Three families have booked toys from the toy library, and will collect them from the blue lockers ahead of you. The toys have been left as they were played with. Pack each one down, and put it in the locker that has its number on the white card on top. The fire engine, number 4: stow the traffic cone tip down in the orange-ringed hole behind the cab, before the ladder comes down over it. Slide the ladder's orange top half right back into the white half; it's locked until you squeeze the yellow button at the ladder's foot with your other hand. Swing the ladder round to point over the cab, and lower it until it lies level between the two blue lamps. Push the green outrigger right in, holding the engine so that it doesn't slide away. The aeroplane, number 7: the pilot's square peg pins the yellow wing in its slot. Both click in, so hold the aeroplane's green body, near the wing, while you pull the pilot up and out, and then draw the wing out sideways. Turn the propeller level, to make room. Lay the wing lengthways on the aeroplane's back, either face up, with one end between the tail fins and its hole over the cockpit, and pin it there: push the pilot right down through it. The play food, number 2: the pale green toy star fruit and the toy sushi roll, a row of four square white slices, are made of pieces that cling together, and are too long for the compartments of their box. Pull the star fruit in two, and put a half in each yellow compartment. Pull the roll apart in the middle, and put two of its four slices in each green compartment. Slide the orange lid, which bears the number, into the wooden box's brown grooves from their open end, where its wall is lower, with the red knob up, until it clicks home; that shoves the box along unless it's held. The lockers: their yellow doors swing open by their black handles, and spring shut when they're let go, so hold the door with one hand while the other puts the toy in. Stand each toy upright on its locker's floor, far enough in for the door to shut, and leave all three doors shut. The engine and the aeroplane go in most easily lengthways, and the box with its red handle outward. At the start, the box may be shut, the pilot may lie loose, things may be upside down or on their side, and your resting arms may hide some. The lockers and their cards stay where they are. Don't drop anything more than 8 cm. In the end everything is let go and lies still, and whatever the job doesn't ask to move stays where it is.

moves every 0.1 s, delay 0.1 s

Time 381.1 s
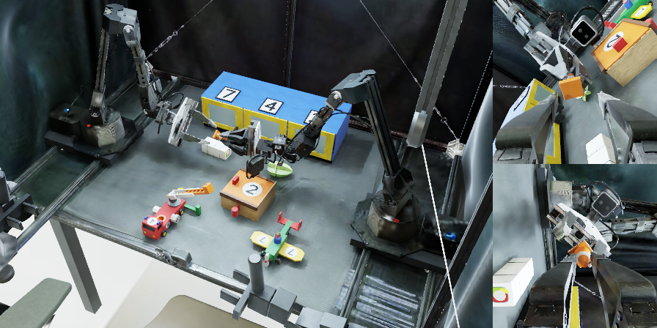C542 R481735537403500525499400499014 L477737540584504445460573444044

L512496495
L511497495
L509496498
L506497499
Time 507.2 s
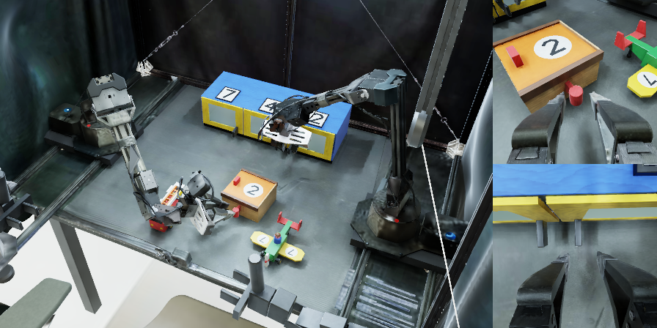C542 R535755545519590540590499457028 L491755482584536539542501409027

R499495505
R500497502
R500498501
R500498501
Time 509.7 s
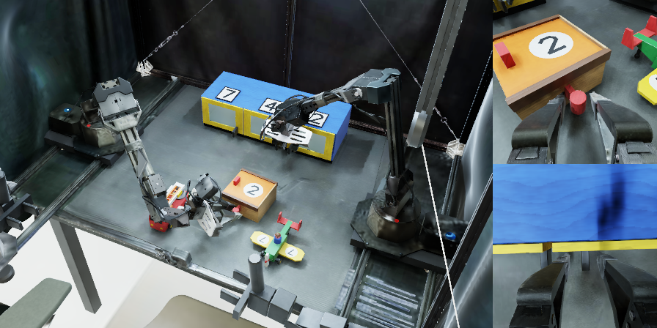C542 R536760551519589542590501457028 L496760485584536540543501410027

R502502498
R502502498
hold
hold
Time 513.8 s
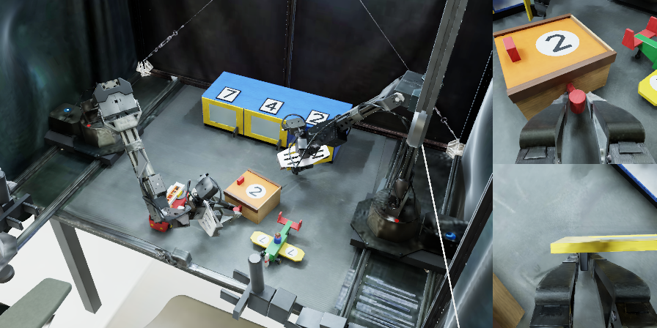C542 R539760526486589542594499533008 L496760485584535540543501410018

R512500477500477502500
R512500478499478503500
R512500481499481503500
R510500484499483503500
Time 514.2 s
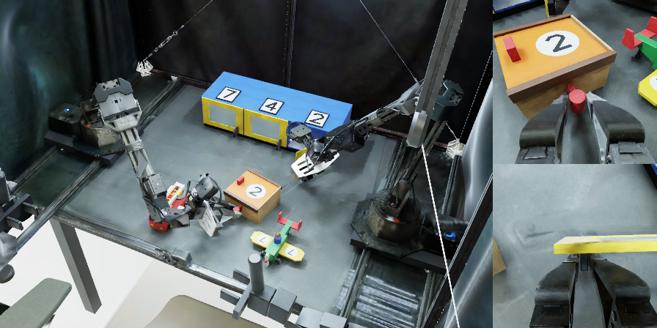C542 R544760518476590537581497559008 L496760485584535540543501410018

R508499486499486503500
R507500488499488503500
R506500490499490503500 L502490501
R504499491499491504500 L504479502
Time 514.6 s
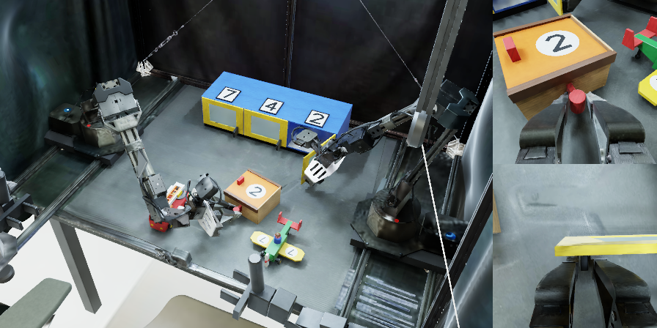C542 R549760514469590531567497574008 L496760485584535540543501410018

R504500492499493504500 L517478510499498500490
R503500494499494504500 L529477516498497498490
R502500496500496503500 L535479520497495498490
R503500496500496502500 L539480522497495497490
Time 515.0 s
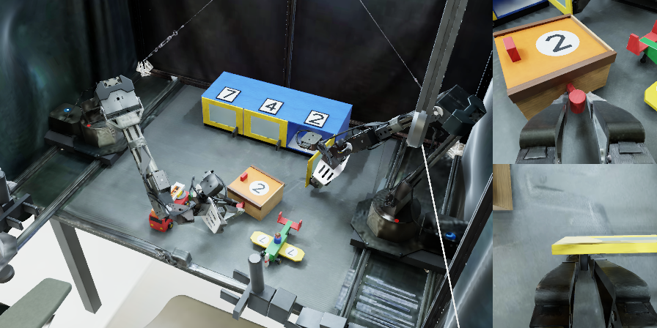C542 R552760512465590527559499580008 L500758489583537543544505410018

R504500496500495502500 L540482520497495497490
R505500496500494502500 L541485520498495497490
R503500498500497502500 L530489514498497497490
R504500498500497501500 L531490515498497497490
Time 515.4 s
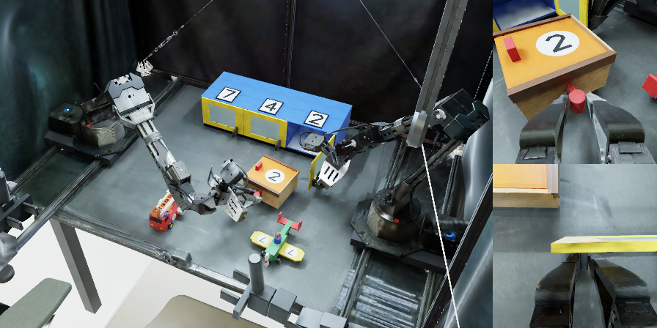C542 R553760510463590524553499585008 L511755496580537547550503413018

R505500498500495501500 L534489516499497497490
R507500498501494501500 L540489519499496497490
R504500499501497501500 L531490516499497497490
R505501499500496501500 L531490519499497497490
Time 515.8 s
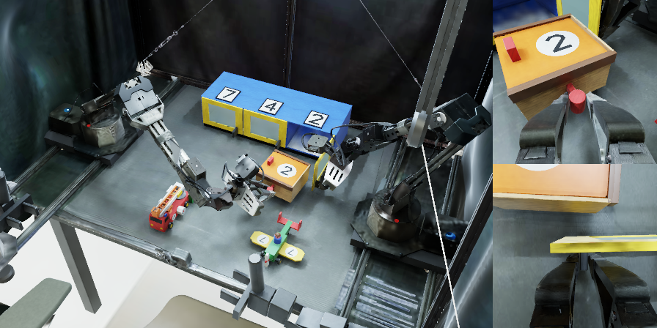C542 R556760509461590521546499589008 L521755501578537550553503415018

R506501499500494501500 L530489516499497497490
R507501499500494501500 L530490515499497497490
R507501500500496501500 L527489515499497497490
R505501499 L521489511499498497490
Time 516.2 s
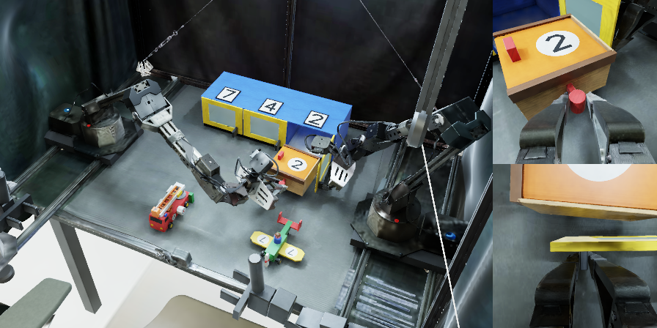C542 R558760508459589517538500593008 L530754507576537554557503418018

R505501500500498501500 L517488509498499497490
R506501500501496500500 L514490509499500497490
R507502500500495500500 L513489509499500497490
R506501500500496501500 L513489510499500497490
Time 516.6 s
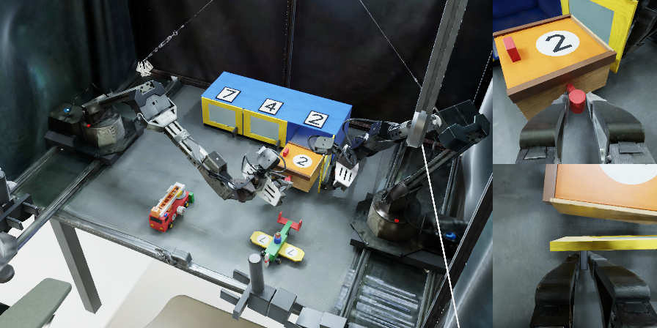C542 R560760508458589515533499594008 L533754510575537554558503418018

R505501500500497501500 L512487509499500497490
R504502501500498500500 L512488508499500497490
R504501500500498500500 L512487510500500496490
R503501501 L510488506499500496490
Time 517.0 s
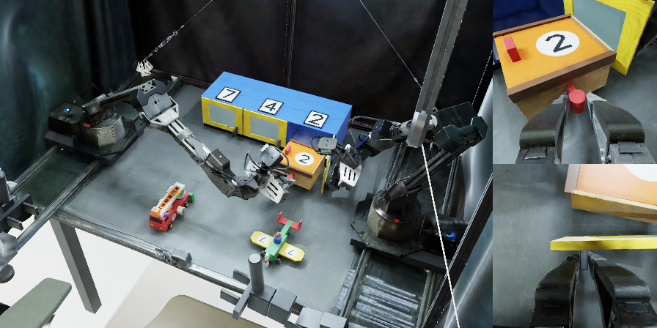C542 R562760508457589513528499596008 L535755512575538555558503419018

R502502501 L509488505499500496490
R501502500 L508488503499500497490
L507489502499500497490
L506488502499501497490
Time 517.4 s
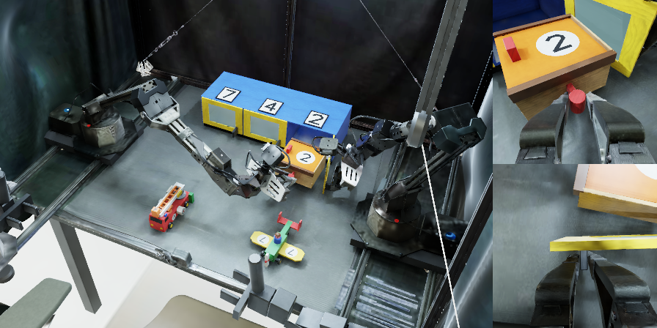C542 R563760507457589512526499596008 L535755513575537555558503419018

R500502501 L506488502499501497490
R500502501 L506489502499500497490
L504491502
L502491499
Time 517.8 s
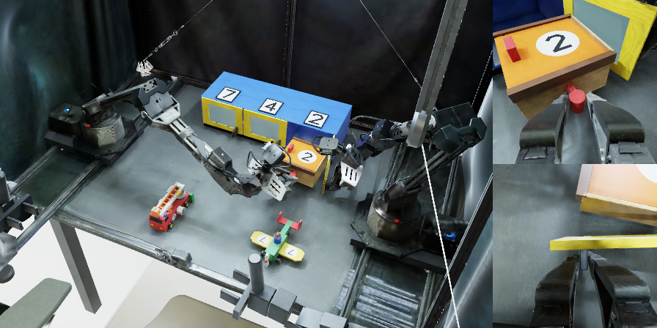C542 R563760508456589513527499596008 L537754514575537554558503418018

R501502499 L501493499
L501492499
L501494499
L501495499
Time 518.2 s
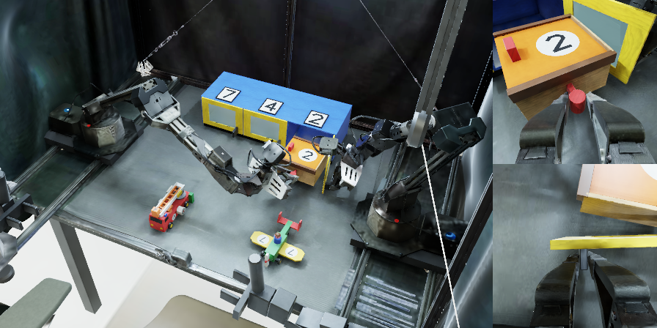C542 R562760508456589513527499596008 L537753514576536554558502418018

L500498499
hold
hold
hold
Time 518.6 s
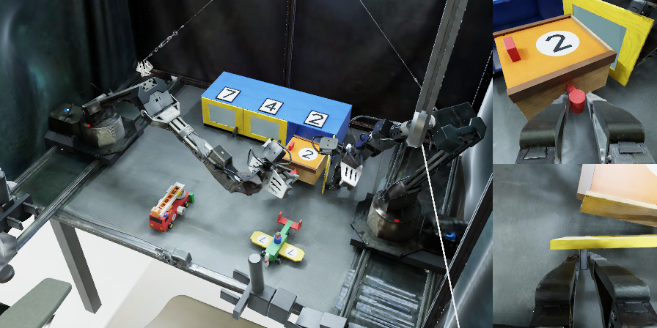C542 R562760508456589513527499596008 L537752514576536554558501418018

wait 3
L501501505500494500490
L503502510500489499490
L507508522501490500490
L511517532502495502490
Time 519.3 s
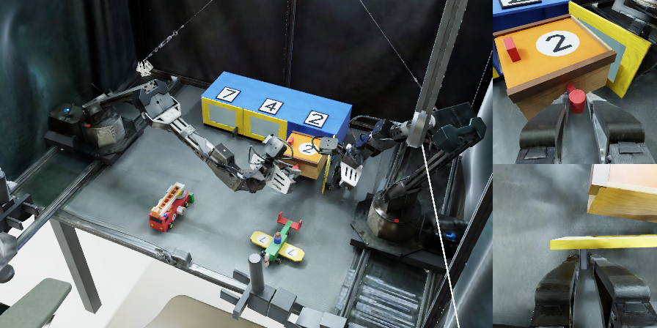C542 R562760508456589513527499596008 L539748515573534560564497424018

L516517542502498503490
L518516545502499503490
L512514535502499503490
L512509532
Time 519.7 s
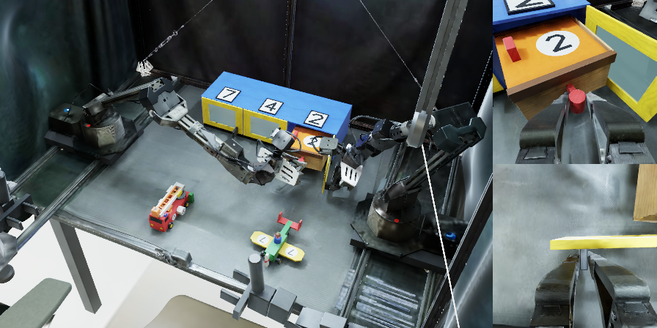C542 R562760508456589513527499596008 L545750529570535562566498425018

L513507532
L510506525
L511505530
L511504531
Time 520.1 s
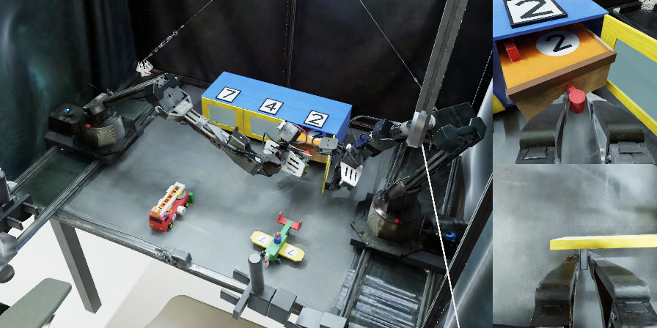C542 R562760508456589513527499596008 L549751536571535561566498425018

L510505529
L509505527502500502490
L507506522502500502490
L505507517502501502490
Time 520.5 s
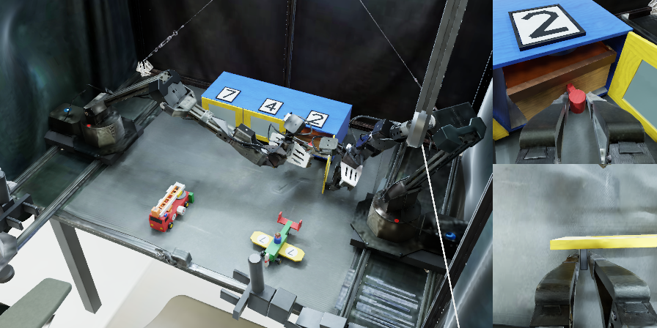C542 R562760508456589513527499596008 L553751545571535562567498425018

L504506513
L503508511502501503490
L502510510501500503490
L501512511
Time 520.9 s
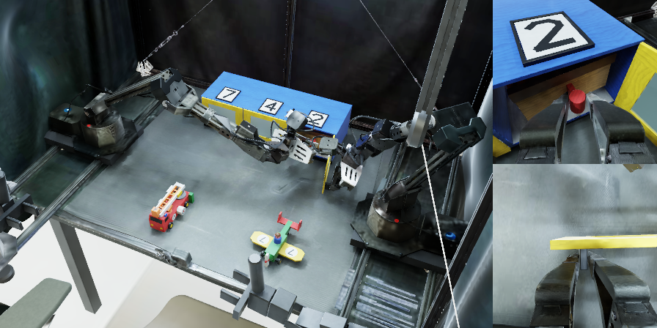C542 R562760508456589513527499596008 L555751549571534562566498425018

L502512509
L502514509
L501514507
L500513505
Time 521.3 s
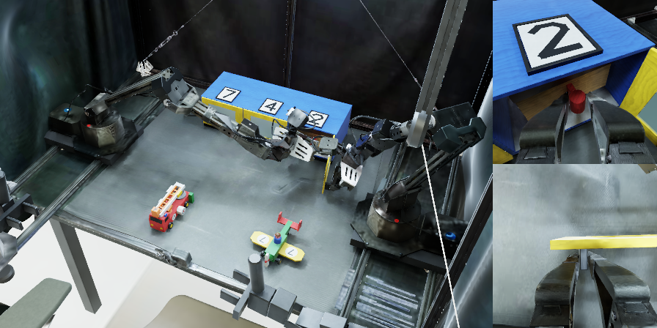C542 R562760508456589513527499596008 L556751551571534562566498425018

L499514502
L499514503502501502490
L499514502
L498514502501500503490
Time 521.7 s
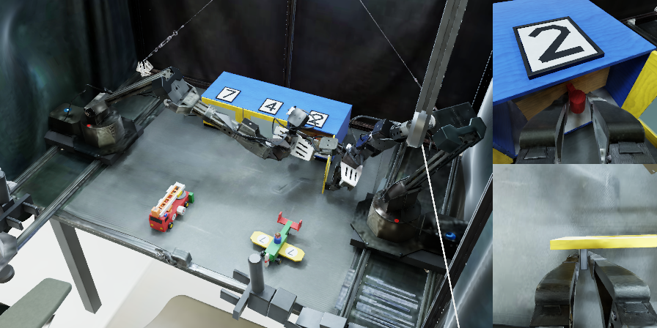C542 R562760508456589513527499596008 L556750551571534562566498425018

L498516503501500503490
L499511503
L499506502
L499503501
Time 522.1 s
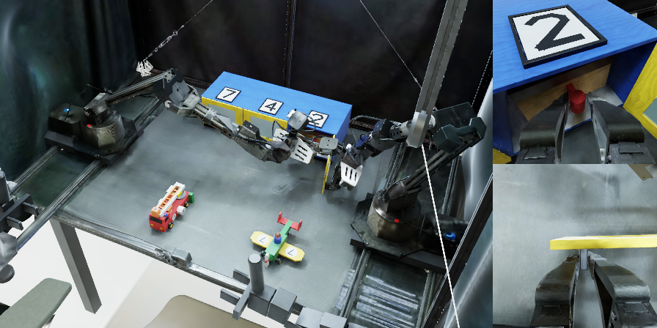C542 R562760508456589513527499596008 L556753552571535562566499425018

hold
hold
L499502500
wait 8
L500501500500500500514
L500501501500499500511
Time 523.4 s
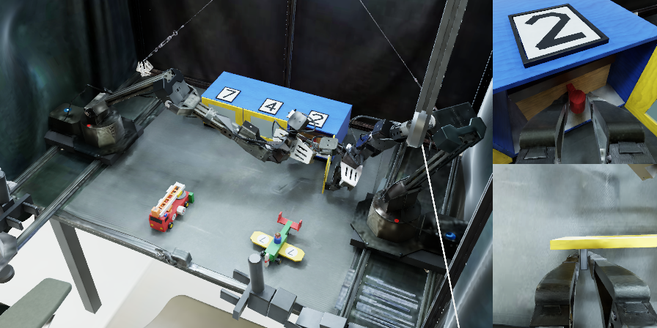C542 R562760508456589513527499596008 L556754552571534562566500425019

L500501500500500501509
L500501500
hold
hold
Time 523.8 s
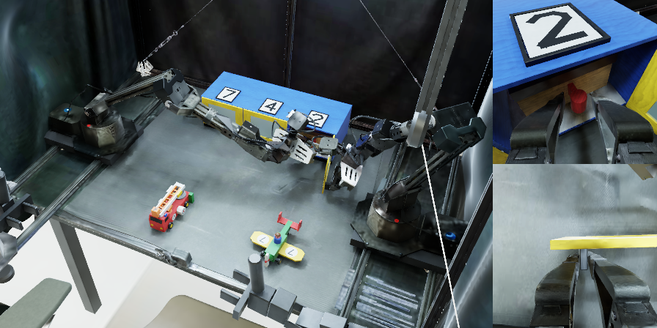C542 R562760508456589513527499596008 L555754552570535562566500425028

L497498496
L493497493
L489496489
L487490484
L482488478
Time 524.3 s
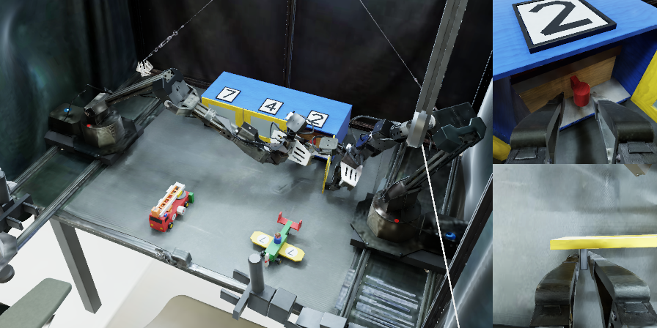C542 R562760508456589513527499596008 L553756551569536563567502425028

L478488473
L472489470498503500500
R501501499 L468489469497504501500
L477488479498503500500
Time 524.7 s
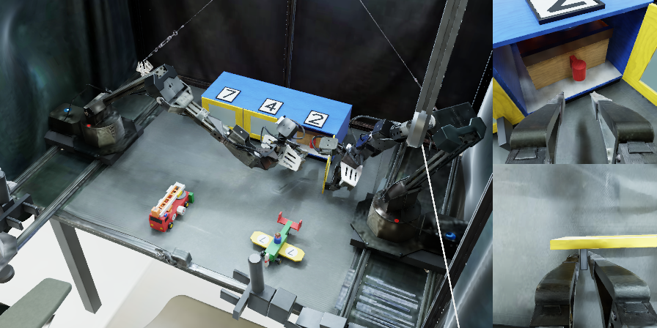C542 R562760508456589513527499596008 L545755545570537562566502424028

L475489483496506503500
L470489484495508505500
L468487482494508505500
L477490485496506503500
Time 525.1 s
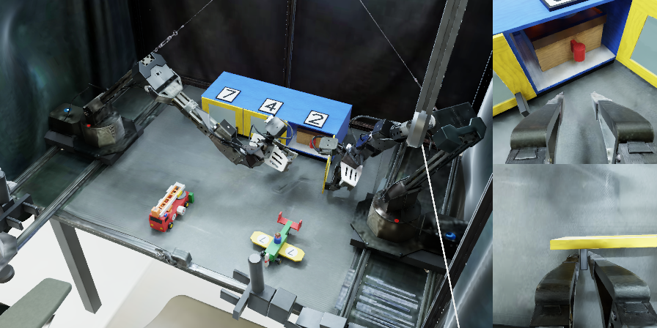C542 R562760508456589513527499596008 L536752540572542555560502420028

L480493486496505503500
L481494489497505504500
L481493489497505503500
L483494490497505503500
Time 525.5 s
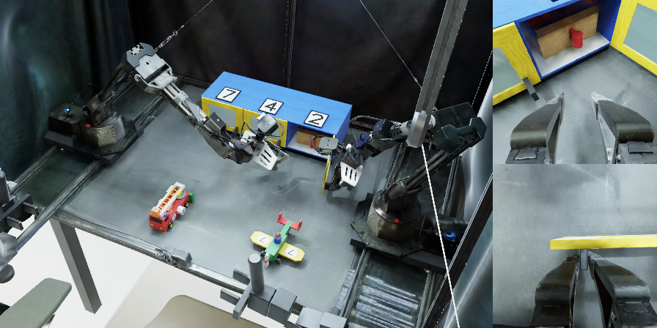C542 R562760508456589513527499596008 L529750536573548549555502416028

L485495491498504502500
L488496492498503502500
L489496492499503502500
L489496492498503502500
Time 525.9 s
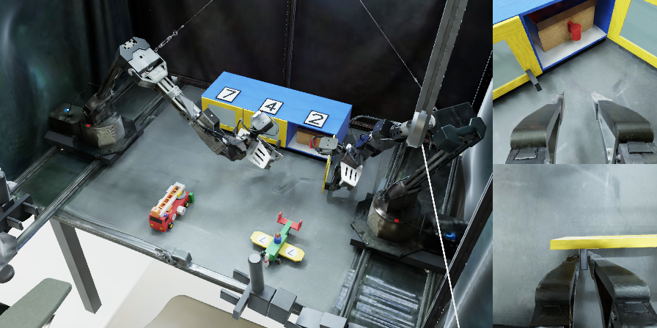C542 R562760508456589513527499596008 L526750534573551545552501415028

L488497492498503502500
L490497492499503502500
L493498493
L495498495
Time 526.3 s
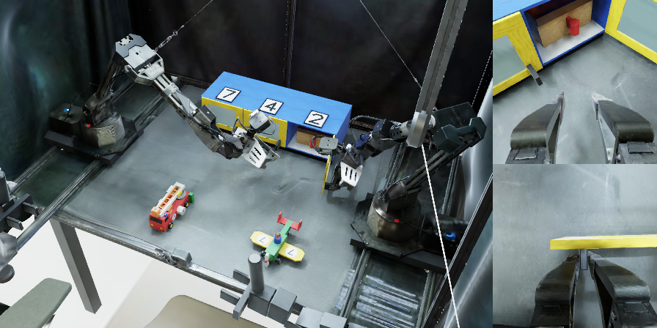C542 R562760508456589513527499596008 L523749533573553543550501414028

L496498497
L496498496
L497498497
L497498496
L497498496
L498500498
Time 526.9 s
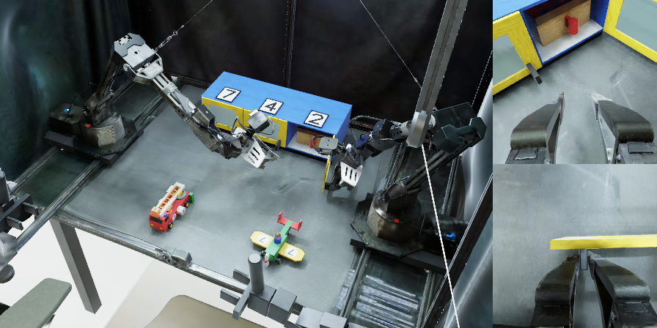C542 R562760508456589513527499596008 L522749532573553542549501413028

hold
hold
hold
hold
R501501499500499500519
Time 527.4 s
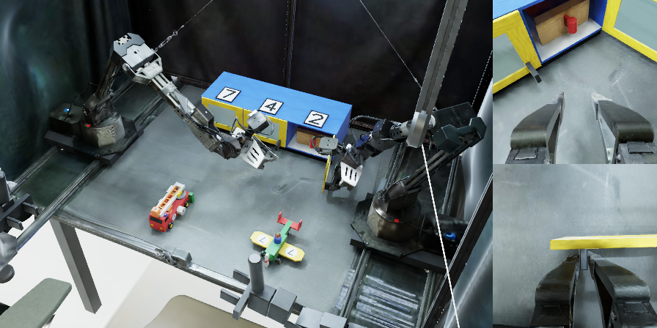C542 R562760508456589513527499596008 L522749532573553542549501413028

R501501499500499500519
R500501498499500500511
R500501498
hold
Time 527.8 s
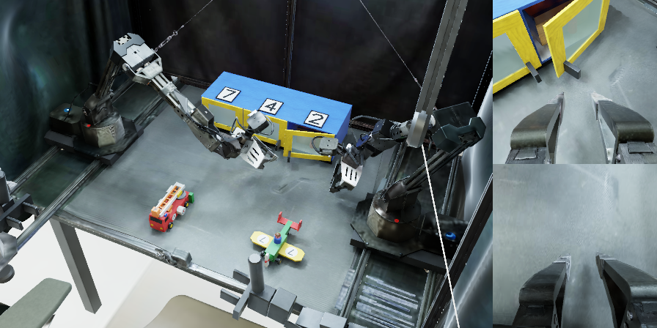C542 R563760508457589514527498596025 L522749532573553542549501413028

hold
hold
hold
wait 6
R495499500503496498540 L487497508499501501500
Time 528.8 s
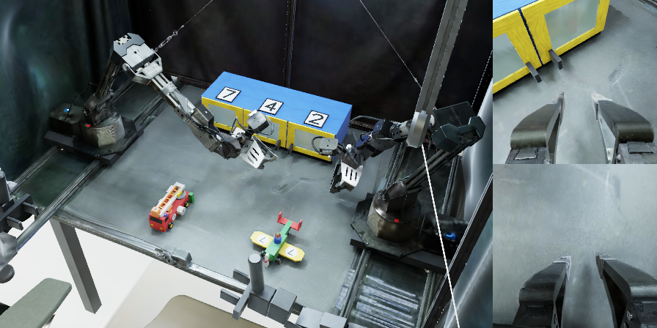C542 R563760508457589513526499596025 L522749532573553542549501413028

R491499500505491496540 L474493514499502502500
R486498500507487495528 L468490518498502502500
R483496503510487496509 L466489520498502502500
R481495504511487496500 L466490521498502503500
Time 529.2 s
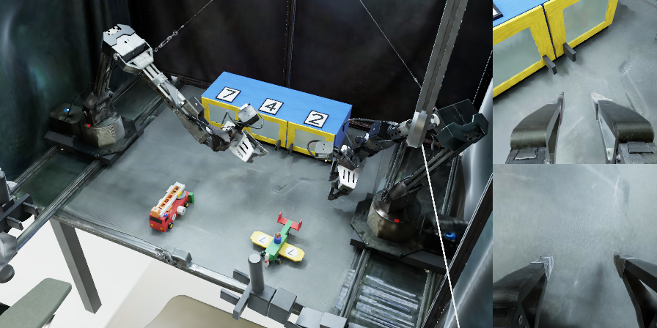C542 R560761507460591513516493598066 L512745537573556539546501411028

R480494505511488497500 L466491522499502503500
R478493506512488498500 L466493523499501503500
R476493506512488499500 L465493525499501504500
R474493506513488500500 L466494524499501504500
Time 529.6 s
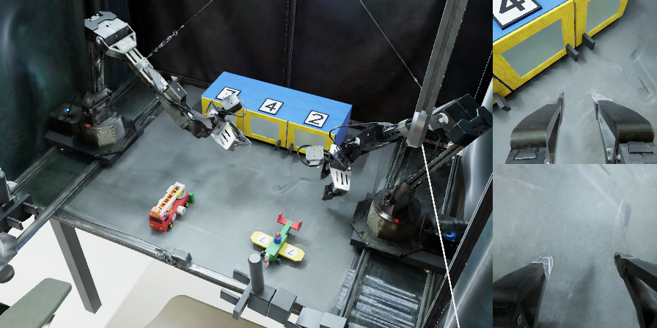C542 R555760507462591518504482598067 L501741542573559535543501410028

R471493505513489502500 L465494525499501504500
R469492504513489503500 L465495525499501505500
R467491505514489504500 L465496524499501505500
R463490505513489507500 L465497524498501505500
